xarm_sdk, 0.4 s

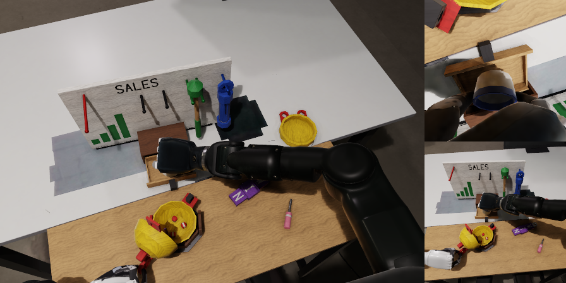R 544 76 76, 24 16 -96, 20 96 21, 44, tips -31 78 171, -33 141 178, -32 98 117, -52 101 114, -69 103 109. L 320 190 54, 61 -58 -54, -69 -72 1, 7, tips -7 95 171, -7 128 182, 6 98 122, 25 101 123, 44 103 122. Camera 141 72 862, 48 -13 -87, -25 -97 0
right.set_servo_cartesian([544.3, 76.1, 76.1, 167.8, 11.8, 166.0])
right.set_gripper_position(384)
right.move_thumb(-30.8, 78.0, 171.1)
right.move_index(-32.5, 141.0, 178.0)
right.move_middle(-32.5, 98.4, 116.9)
right.move_ring(-51.5, 100.9, 113.8)
right.move_little(-69.5, 102.9, 108.6)
left.set_servo_cartesian([319.6, 190.0, 53.6, 179.4, -57.3, -43.2])
left.set_gripper_position(63)
left.move_thumb(-6.8, 94.6, 170.9)
left.move_index(-6.6, 127.9, 181.7)
left.move_middle(6.2, 98.1, 122.3)
left.move_ring(25.5, 100.6, 123.3)
left.move_little(43.9, 103.1, 122.4)

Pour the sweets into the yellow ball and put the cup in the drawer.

right.set_servo_cartesian([562.6, 79.6, 67.3, 176.6, 25.3, 174.5])
right.set_gripper_position(0)
right.move_index(-32.5, 140.8, 178.0)
left.set_servo_cartesian([319.7, 190.2, 53.5, 179.5, -57.2, -43.2])
left.set_gripper_position(0)
left.move_index(-6.6, 127.6, 181.6)
